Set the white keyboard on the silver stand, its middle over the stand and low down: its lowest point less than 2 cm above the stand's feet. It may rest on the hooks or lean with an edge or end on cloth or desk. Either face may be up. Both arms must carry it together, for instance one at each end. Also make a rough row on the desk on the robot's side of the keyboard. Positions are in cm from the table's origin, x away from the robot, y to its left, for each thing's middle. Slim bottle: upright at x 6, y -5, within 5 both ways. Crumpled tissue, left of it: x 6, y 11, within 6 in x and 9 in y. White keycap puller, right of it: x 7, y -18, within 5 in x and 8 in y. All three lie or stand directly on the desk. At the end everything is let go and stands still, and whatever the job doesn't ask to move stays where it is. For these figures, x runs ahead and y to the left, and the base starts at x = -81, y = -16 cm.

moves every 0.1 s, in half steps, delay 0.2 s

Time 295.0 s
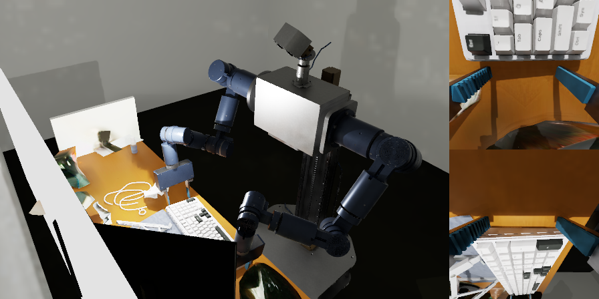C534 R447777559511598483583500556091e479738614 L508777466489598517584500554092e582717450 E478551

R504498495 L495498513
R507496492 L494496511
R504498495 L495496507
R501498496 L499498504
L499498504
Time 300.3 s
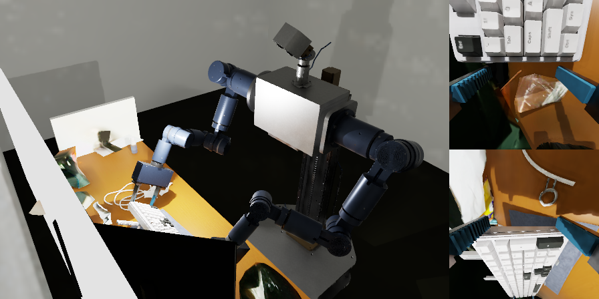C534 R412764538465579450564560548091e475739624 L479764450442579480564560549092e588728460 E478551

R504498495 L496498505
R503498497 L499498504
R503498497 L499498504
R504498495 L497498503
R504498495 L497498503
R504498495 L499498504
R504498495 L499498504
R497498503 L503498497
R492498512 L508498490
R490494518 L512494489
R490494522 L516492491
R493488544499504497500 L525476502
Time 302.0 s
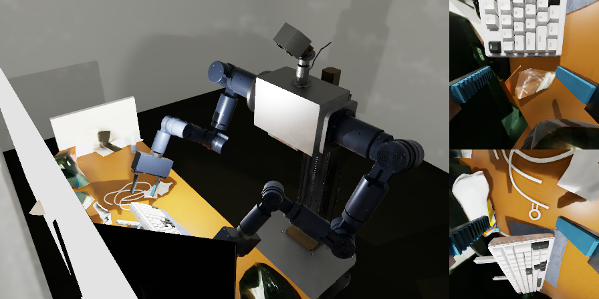C534 R412761554466583455576552538091e475740628 L491752456441578481564560547092e592731461 E478551

R526510552505536474500 L566466540
R527510550505536472500 L551474531
R527510550505538472500e507496468 L526488516e499512540
R524508551507538473500 L507496505e496510541
R525508549505536474500
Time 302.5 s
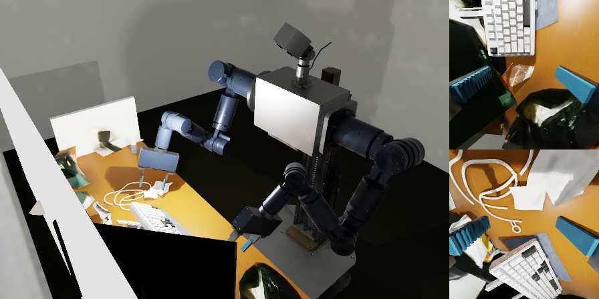C534 R419764568476592470596528509091e477740622 L506743465441578481565560546092e595735467 E478551

R525508549505534474500
R520506539505528480500
R513504530503522484500 Le496504528
R505502515501510492500 Le496504530
hold
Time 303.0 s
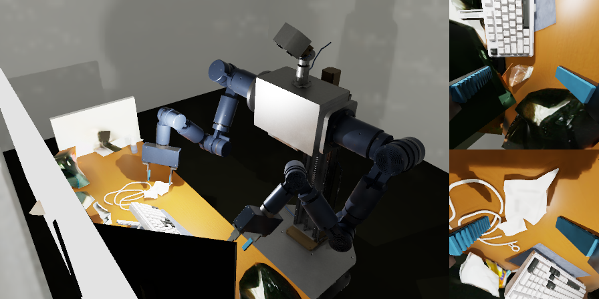C534 R424767580488597480598508482091e478739617 L506743465441578481565560547092e594736472 E478551

hold
hold
hold
hold
hold
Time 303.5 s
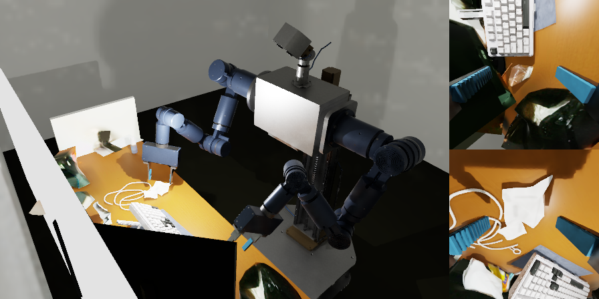C534 R425767581489597480598507481091e477739617 L506743465441578481564560547092e594737474 E478551

hold
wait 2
R500508500511498498500
R500516500521496495500
R500522500521494495500
R499528502518494496500
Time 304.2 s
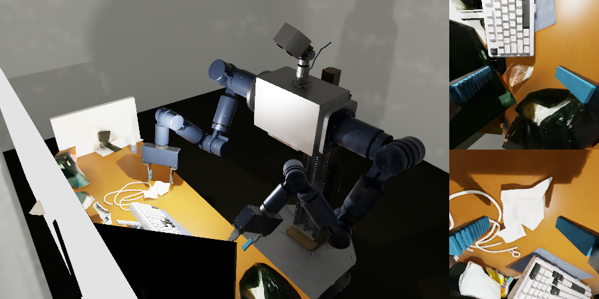C534 R425769581492599487598506482091e476738617 L506743465441578481565560547092e594737475 E478551

R499534502511498498500
R500538500
R500522500
R500506500
hold
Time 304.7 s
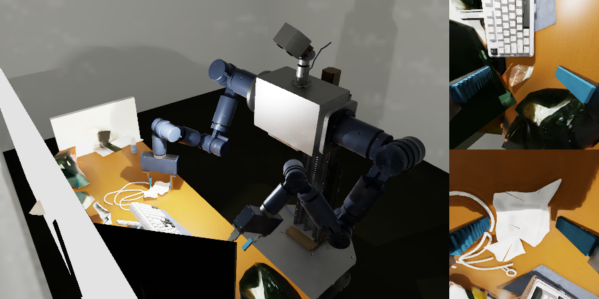C534 R425777581494600496599505485091e475738616 L506743465441578481565560547092e594737475 E478551

hold
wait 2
R499500502
R500502500
hold
R500502500
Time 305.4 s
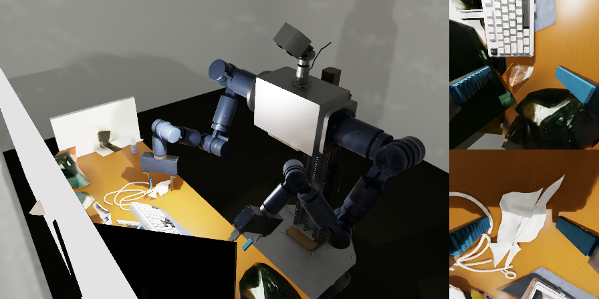C534 R424777581494600495599505485091e476738616 L506743465441578481565560547092e594737475 E478551

R499504502
R500506500
R500506500
R500504500
R500504500
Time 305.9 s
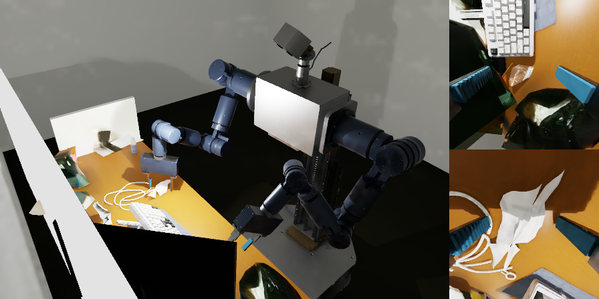C534 R424778581494600495599505485091e476738617 L506743465441578481565560547092e594737475 E478551

hold
R500504500
R500504500
hold
R500502500
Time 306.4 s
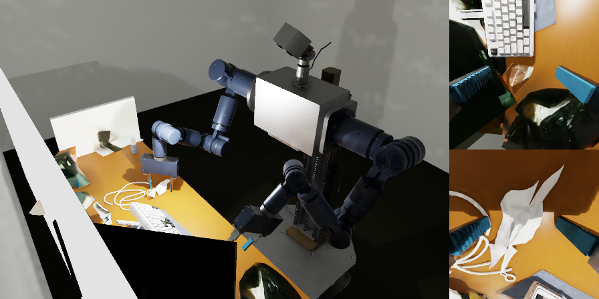C534 R424779581494600495599505485091e476738617 L506743465441578481565560547092e594737475 E478551

R502504501
R500506500
R500500500
R500500500
R500500500
R500498500
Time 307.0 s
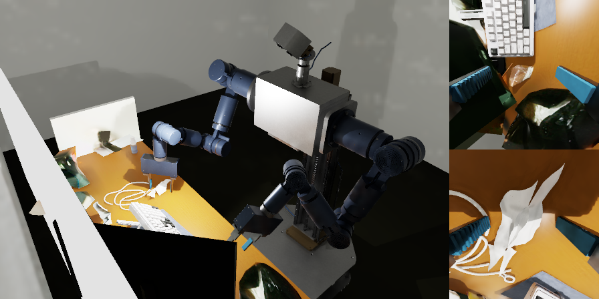C534 R424779581493600496599506485091e477738617 L506743465441578481565560547092e594737475 E478551

R502496501
hold
R500500500500500500460
R500500500500500500460
R500500500500500500460
R500500500500500500460
R500500500500500500460
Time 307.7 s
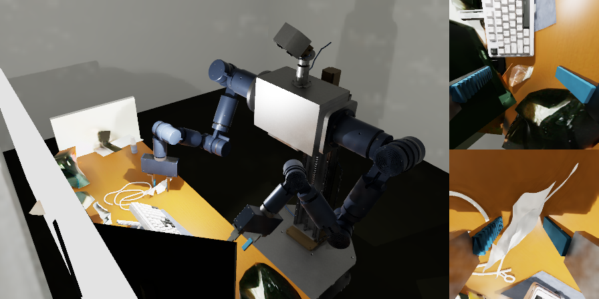C534 R425779581494600496599506485044e477738617 L506743465441578481565560547092e594737475 E478551

R500500500500500500475
R500500500500500500487
R500498500500500500489
R500498500500500500489
R500500500500500500489
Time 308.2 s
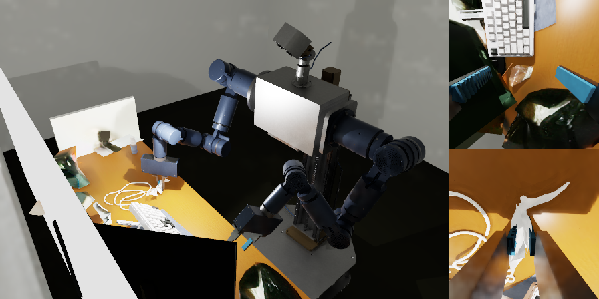C534 R425779581494600496599506485012e476738617 L506743465441578481565560547092e594737475 E478551

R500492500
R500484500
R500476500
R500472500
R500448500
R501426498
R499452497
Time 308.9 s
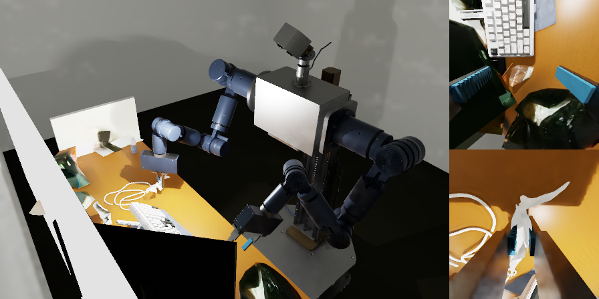C534 R425771582494600496599506485012e474737615 L506743465441578481565560547092e594737475 E478551

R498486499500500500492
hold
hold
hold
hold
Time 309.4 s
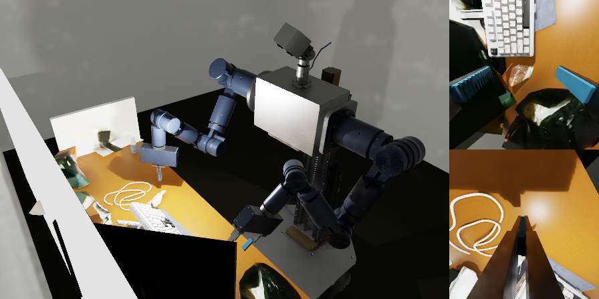C534 R425765581494600496599506485000e471734612 L506743465441578481565560547092e594737475 E478551

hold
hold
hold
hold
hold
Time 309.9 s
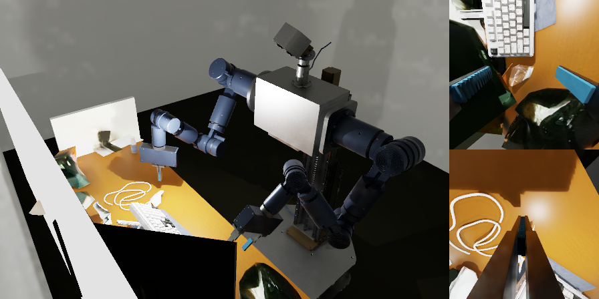C534 R425765581494600496599506485000e471734612 L506743465441578481565560547092e594737475 E478551

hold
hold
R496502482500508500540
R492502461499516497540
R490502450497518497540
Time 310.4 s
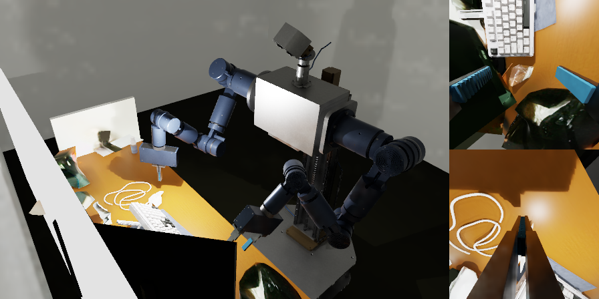C534 R424766580494600496598505482014e471734610 L506743465441578481565560547092e594737475 E478552

R489502447499520497540
R489502447499520497538
R489502447497520497518
R488502449499518497500
R489500452499516497500
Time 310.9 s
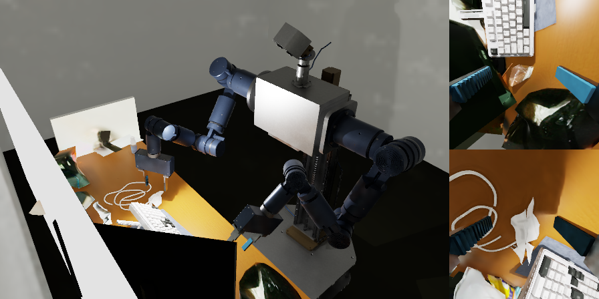C534 R422766566496600496593502464089e470729602 L506743465441578481565560547092e594737475 E478551

R495500473499510497500
R498498493
hold
hold
hold
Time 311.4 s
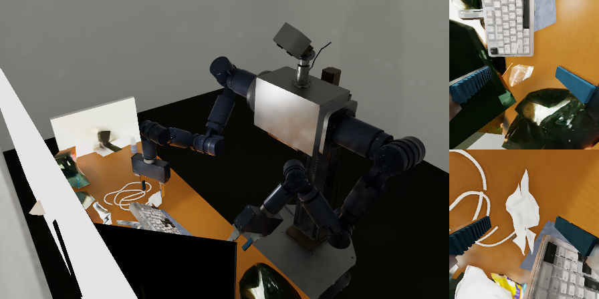C534 R420766560497600495590500457089e469726597 L506743465441578481565560547092e594737475 E478551

hold
R494516487500496500500
R487534476502494501500
R490538481
R496536488
R498534495
R500534500
R500520500
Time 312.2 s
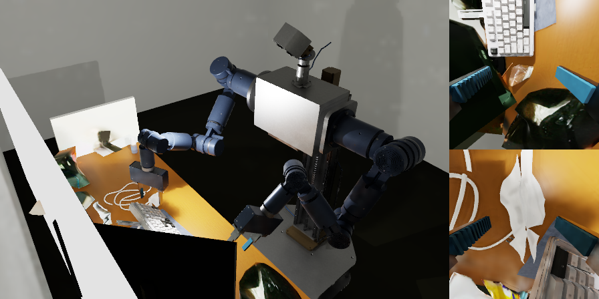C534 R418776556497600496591501459089e469726598 L506743465441578481565560547092e594737475 E478551

R500504500
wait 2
R500502500
R500504500
hold
R500502500
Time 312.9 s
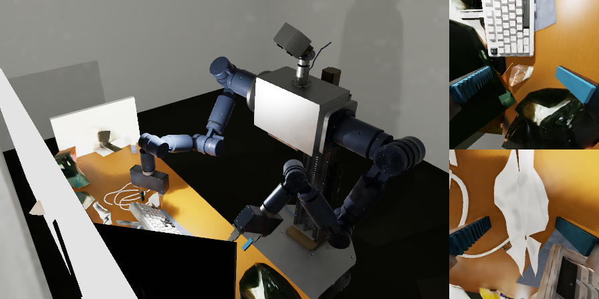C534 R418778556497600496591501459089e470727599 L506743465441578481565560547092e594737475 E478551

R500504500
R500504500
R500504500
R500506500
R500506500
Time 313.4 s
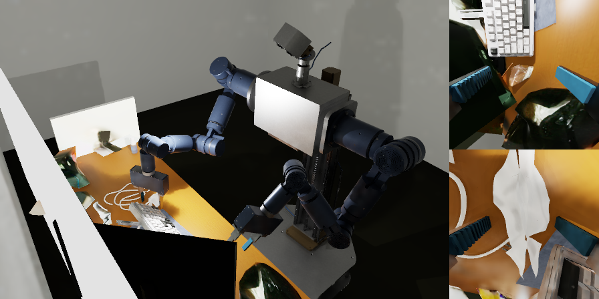C534 R418779556497600496591501459089e470728599 L506743465441578481565560547092e594737475 E478551

R499504502
R500500500
hold
R502500501
R501498503
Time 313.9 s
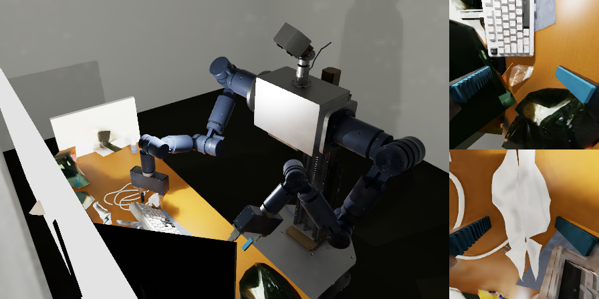C534 R418780556497600496591501459089e470728599 L506743465441578481565560547092e594737475 E478551

hold
R500498500500500500495
R500500500500500500495
R500500500500500500495
R500500500500500500495
R500498500500500500495
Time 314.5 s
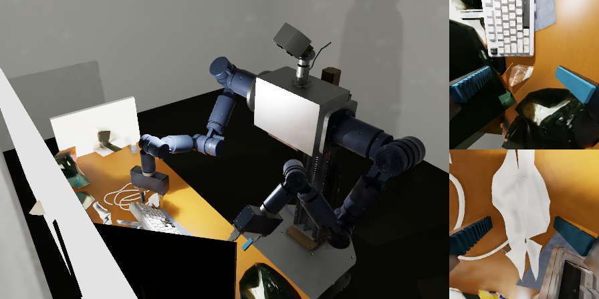C534 R418780556497600496591501459084e470728599 L506743465441578481565560547092e594737475 E478552

R500498500500500500495
R500500500500500500495
R500500500500500500495
R500500500500500500495
R500500500500500500495
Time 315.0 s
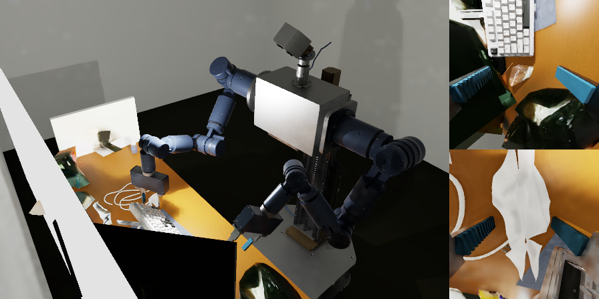C534 R418780556497600496591501459076e470728599 L506743465441578481565560547092e594737475 E478552

R500498500500500500495
R500500500500500500495
R498500499500500500495
R500500500500500500495
R500500500500500500495
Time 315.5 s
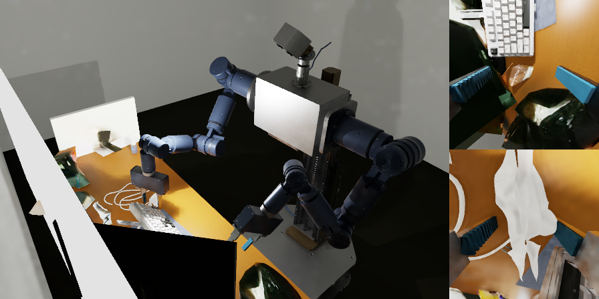C534 R418780556497600496591501459069e470728599 L506743465441578481565560547092e594737475 E478552

R500500500500500500495
R500498500500500500495
R500500500500500500495
R500500500500500500495
R500500500500500500495
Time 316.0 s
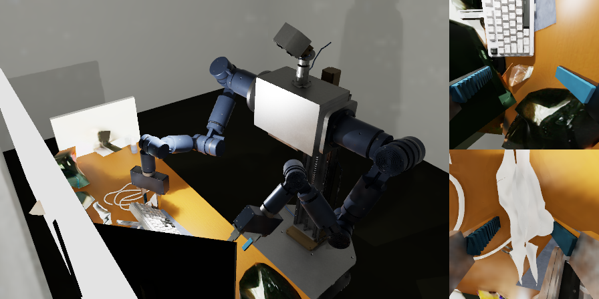C534 R419780556497600496591501459062e470728599 L506743465441578481565560547092e594737475 E478552

R500500500500500500495
R500498500500500500495
R500498500500500500495
R500500500500500500495
R500500500500500500495
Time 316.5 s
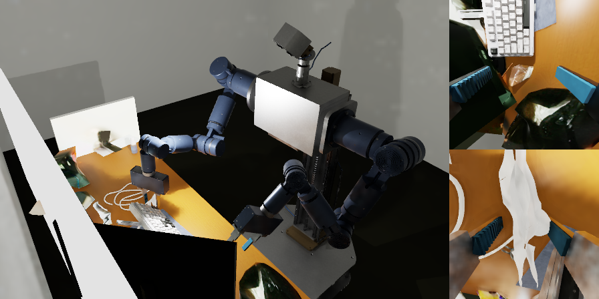C534 R419780556497600496591501459054e470728599 L506743465441578481565560547092e594737475 E478552

R500500500500500500495
R500500500500500500495
R500498500500500500495
R500500500500500500495
R500500500500500500495
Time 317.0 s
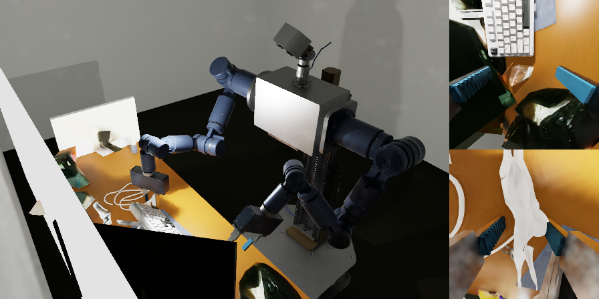C534 R419780556497600496591501459047e470728599 L506743465441578481565560547092e594737475 E478552

R500498500500500500495
R500498500500500500495
R500500500500500500495
R500500500500500500495
R500500500500500500495
